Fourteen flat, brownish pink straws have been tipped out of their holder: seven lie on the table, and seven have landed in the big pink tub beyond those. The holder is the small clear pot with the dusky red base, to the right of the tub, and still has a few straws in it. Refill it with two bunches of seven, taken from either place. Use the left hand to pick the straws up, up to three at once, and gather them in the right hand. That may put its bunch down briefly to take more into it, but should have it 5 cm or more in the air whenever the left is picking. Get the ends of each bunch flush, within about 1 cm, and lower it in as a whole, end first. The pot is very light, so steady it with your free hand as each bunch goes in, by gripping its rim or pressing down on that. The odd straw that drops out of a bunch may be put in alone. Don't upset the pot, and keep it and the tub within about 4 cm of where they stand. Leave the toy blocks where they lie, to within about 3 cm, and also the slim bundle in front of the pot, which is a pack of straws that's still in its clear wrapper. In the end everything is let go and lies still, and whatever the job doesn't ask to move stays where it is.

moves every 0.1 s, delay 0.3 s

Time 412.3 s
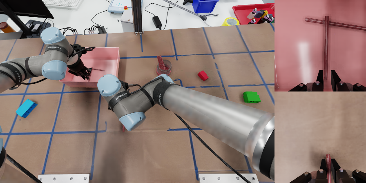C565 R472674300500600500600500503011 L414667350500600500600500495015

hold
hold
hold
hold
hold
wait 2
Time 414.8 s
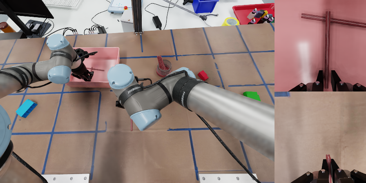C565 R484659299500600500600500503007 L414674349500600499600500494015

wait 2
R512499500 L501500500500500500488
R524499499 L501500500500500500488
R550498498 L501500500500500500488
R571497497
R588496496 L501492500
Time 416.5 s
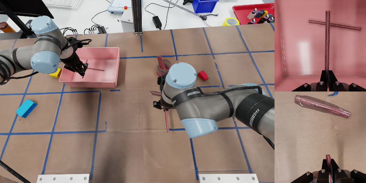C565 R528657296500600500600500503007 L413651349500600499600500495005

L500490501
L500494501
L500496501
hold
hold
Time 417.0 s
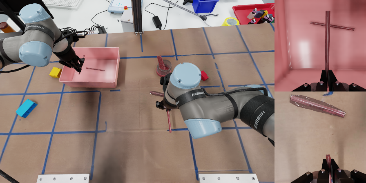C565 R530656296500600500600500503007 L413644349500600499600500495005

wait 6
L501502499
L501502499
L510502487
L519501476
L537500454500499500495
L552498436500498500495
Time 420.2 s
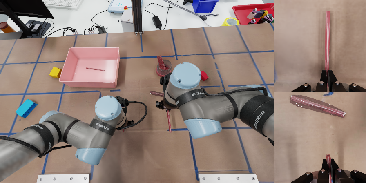C565 R529656296500600500600500503007 L472674277500600497600501502005

hold
hold
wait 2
L500498501500499500514
L500497500500499500510
L498486504500498500510
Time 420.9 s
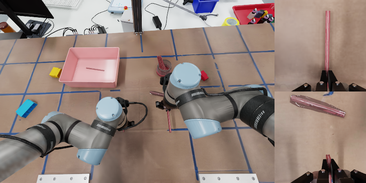C565 R529656296500600500600500503007 L472675277500600497600500502005

L497475507500497500510
L488460529501487500500
L479448549501478500500
L470439568502468500500
L464434581502462500500
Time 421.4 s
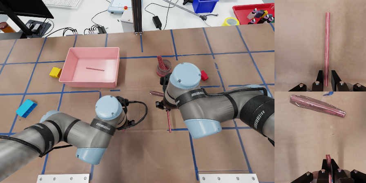C565 R529656296500600500600500503007 L472671278500600497600501504015

R497501500 L460431589502458501500
R493502500 L458431593502456501500
R466507499 L455445598502456501500
R440513499 L453460602501455501500
R414518499 L451476607501455501500
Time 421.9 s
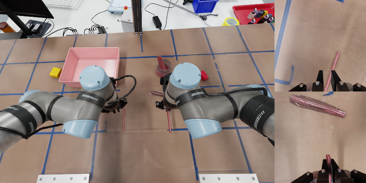C565 R529657296500600500600500503007 L463653301500600499592500539015

R396522498 L450488610500455500500
R389524497 L449496612500456500500
R386524496 L449500613500456500500
R399526496 L451503609500458500500
R412527497500501501493 L453503604500459500500
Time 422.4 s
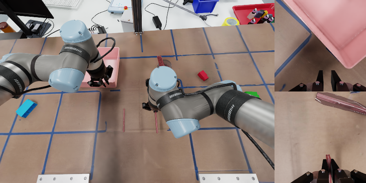C565 R511660296500600500600500502007 L451643329500600500568500574015

R432526497 L461504584500467500500
R448523498 L469503566500474500500
R466517499 L479503543500483500500
R479511499 L487502526500490500500
R489506500 L492502513500494500500
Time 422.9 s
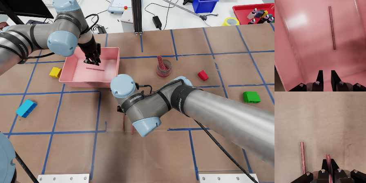C565 R481669295500600500600500502007 L436643363500600500528500596015

R494503500 L495501506
R497501500 L497501503
L498501501
hold
R502499500
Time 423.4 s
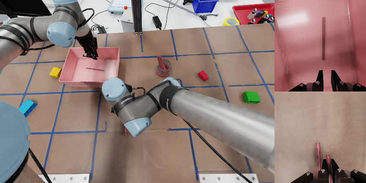C565 R476672295500600500600500502007 L434643369500600500520500598015

R502499500
R502499500
R502499500
hold
hold
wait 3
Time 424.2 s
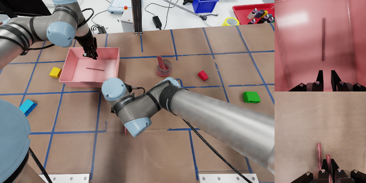C565 R476671295500600500600500502007 L433644369500600500519500598015

hold
R495501505 L499514500
R491502510 L498528500
R487503514 L497550500
R485505516 L495569500
R488506513 L495568500
R491506509 L495562500
R495505505 L496544499
R497504503 L497528499
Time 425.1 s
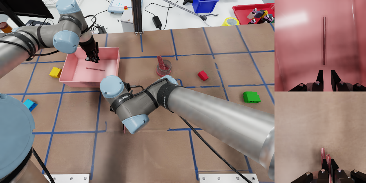C565 R474672298500600500600500502007 L433654369500600500519500598015

R498503501 L498516499
R498502501 L499508500
R498501501 L499505500
L499502500
hold
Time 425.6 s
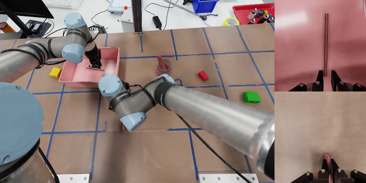C565 R472673299500600500600500502007 L432666369500600500519500598015

hold
hold
hold
R501500500500500500514
R501500500500500500505
R501501500500500500505
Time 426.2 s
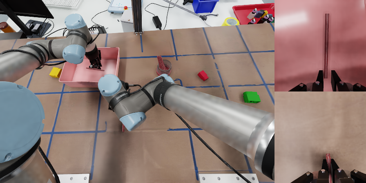C565 R472673299500600500600500502007 L431667369500600500519500598015

R501503500500500500505
R501504500
R501505499
R501504499
R501503499
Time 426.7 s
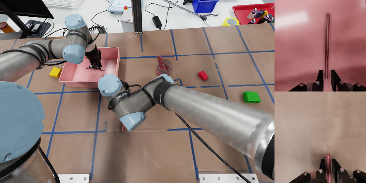C565 R472673300499600500600501502011 L431667369500600500519500598015

R501502499
R501502499
hold
hold
hold
hold
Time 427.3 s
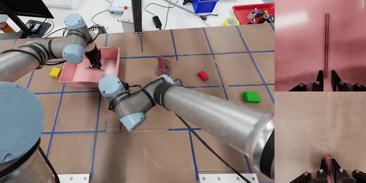C565 R472674299499600500600501502011 L431667369500600500519500598015

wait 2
R500499501500500500491 L500505500
R500499501500500500491 L501509500
R500499500500500500491 L501515500
R499498500 L501522499
R502487500 L501523499
R505476500 L501522498
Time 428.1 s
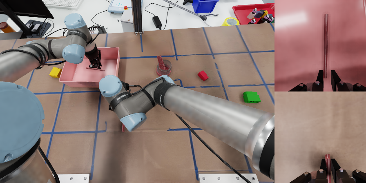C565 R472675299500600500600500502009 L431667370500600500519500598015

R520462499 L501518498
R535451498 L501514498
R540454497 L501510498
R539460496 L501507498
R528473497 L501505498
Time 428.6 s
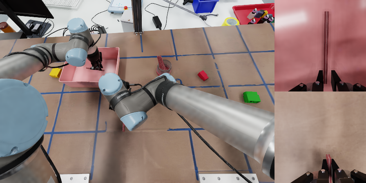C565 R475668299500600500600500502007 L431673370500600501519500598015

R518483498 L500504499
R510491498 L500504499
R505495499 L500503499
R503498499
hold
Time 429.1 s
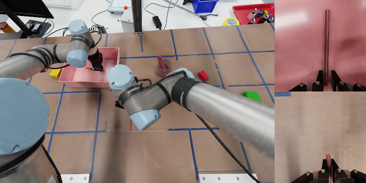C565 R484659299500600500600500502007 L432674369500600500519500598015

hold
hold
hold
hold
R511500500 L500499500500501500488
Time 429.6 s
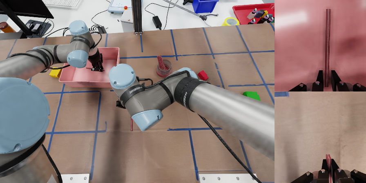C565 R485658298500600500600500502007 L432675369500600500519500598015

R523499499 L500499500500501500488
R549498498 L500499500500501500488
R571496497
R588496496 L500491500
R598495495 L500484500
R596496495 L500462500
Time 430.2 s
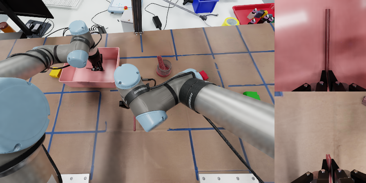C565 R490658298500600500600500502007 L432675369500600500520500598005

R592496495 L500441502
R574497495 L500423502
R557498496 L500412502
R537499497 L500420501
R522499498 L500432501
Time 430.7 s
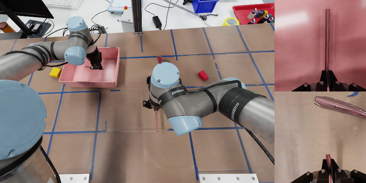C565 R520657297499600500600501502007 L432666369500600499520501598005

R512499499 L500453500
R506499500 L500470501
R503500500 L500482501
L500489501
L500493501
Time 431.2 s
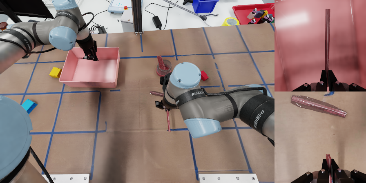C565 R529656296499600500600501502007 L432646369500600499520501598005

L500495501
L500496501
L500498501
hold
hold
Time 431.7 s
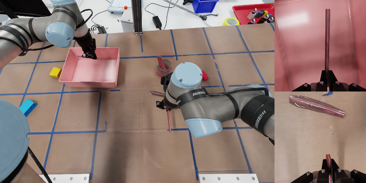C565 R530657296499600500600501502007 L432644369500600500520500598005

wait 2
L506501487500505500495
L512501473500510500495
L523501447499520500495
L532501426499528500495
L539501409499534500495
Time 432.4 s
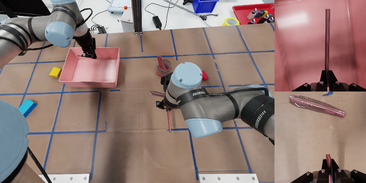C565 R530657296499600500600501502007 L432643369500600500521500598005

L543501399500538500495
L545501393500539500495
L546501391500540500495
L546502390500541500495
L547502390500541500495
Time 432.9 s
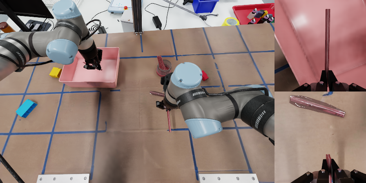C565 R530657296499600500600501502007 L442643347500600500548500588005

L545512393500541500495
L543522397500541500495
L540540403500541500495
L538554408500541500495
L535563414500540500495
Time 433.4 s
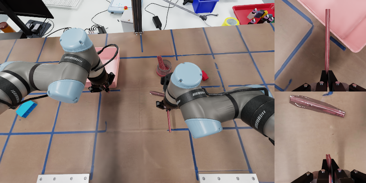C565 R530657296499600500600501502007 L457644312500600500582500557005

L533568418500539501495
L527563431499533501495
L522557443499527501495
L514547461499519501495
L508539475499511500495
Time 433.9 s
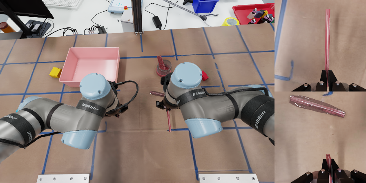C565 R530657296499600500600501502007 L469661286500600501598500518005

L504529486500506500495
L501521492500503500495
L501514496
L500509497
L500506498
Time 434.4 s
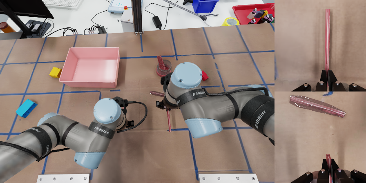C565 R530657296499600500600501502007 L472673277500600500600500503005

L499504498
L499503498
L499502498
L499502499
hold
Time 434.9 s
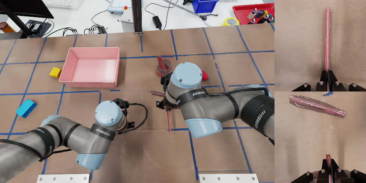C565 R530657296499600500600501502007 L473675277500600501600500502005

hold
hold
hold
hold
L500498500500500500514
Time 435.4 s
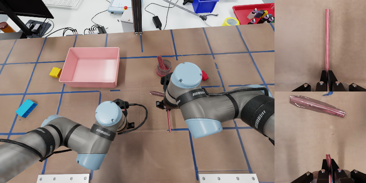C565 R530657296499600500600501502007 L472675276500600500600500502005

L500497500500500500510
L498487502500501500510
L497477504500502500510
L481464520500511500500
L466455534500519500500
R491501500 L450449549500528500500
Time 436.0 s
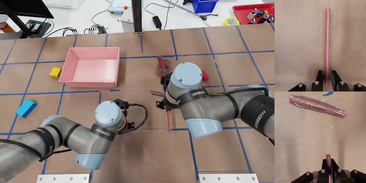C565 R530657296499600500600501502007 L472674276500600500600500502015

R483503499 L438445560500534500500
R456509498 L431443566500538500500
R431515498 L427441569500540500500
R410519497501499499493 L426443572500540500500
R395523497 L425445574500541500500
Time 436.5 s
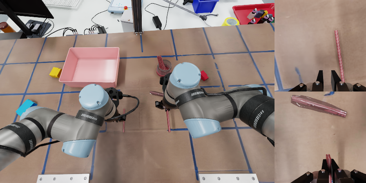C565 R527657296499600500600501502007 L459660289499600500597500477015

R392524496 L426453578500541499500
R393524495 L426460582500541499500
R406525496 L431468580500538499500
R419527496 L434472578500536500500
R438525497 L447479563501529500500
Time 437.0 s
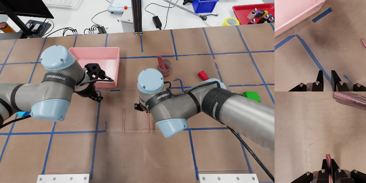C565 R502662296500600500600500502007 L440646309500600500582500442015

R453522498 L458484550501523500500
R470516498 L472489533500515500500
R482510499 L484493520500509500500
R490506499 L491496511500505500500
R495503500 L496498505
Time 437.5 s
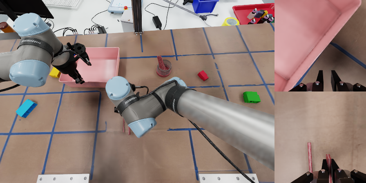C565 R478670295500600500600500503007 L421638331500600500556500417015

R497502500 L498499503
hold
hold
hold
hold
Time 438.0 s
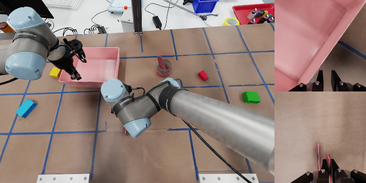C565 R476672295500600500600500503007 L419637334500600500552500415015

hold
R496500505
R492500509
R488502513
R486503515
R489505512
R492506508
R496505504
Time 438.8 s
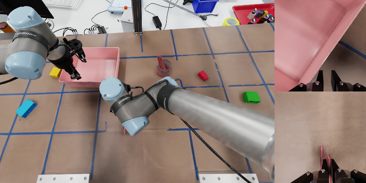C565 R474672297500600501600500503007 L419637334500600500552500415015

R498503502
R499502501
hold
hold
R500500500500501500514
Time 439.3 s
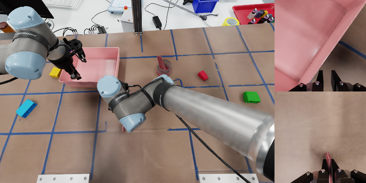C565 R472673299500600500600500503007 L419637334500600500552500415015

R500500500500501500505
R500502500500501500505
R500503500500500500505
R500504500
R500505500
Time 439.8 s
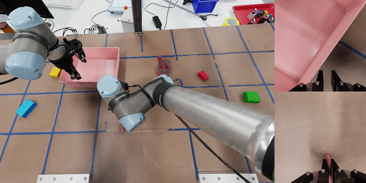C565 R472673299500600500600500502011 L419637334500600500552500415015

R500504499
R501503499
R501502499
R501502499
R501501499
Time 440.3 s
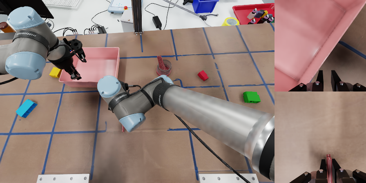C565 R472674299500600501600500502012 L419637334500600500552500415015

hold
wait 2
R500500500500500500491
R500500500500500500491
R500499500500500500491
R500498500
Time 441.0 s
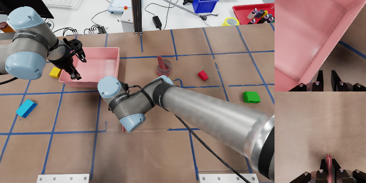C565 R472675299500600500600500502012 L419637334500600500552500415015

R503487500
R506476500
R521462499
R536452498
R540454497
